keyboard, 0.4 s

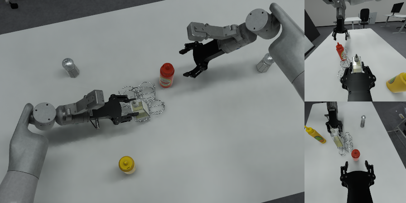R 106 877 390, -71 70 -10, -14 0 99, 70. L -63 907 252, 92 33 21, 21 1 -98, 37. Camera 1030, 0 96 29, 100 0 0

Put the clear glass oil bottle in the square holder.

R> a1 L> a3 f11 j1 x17
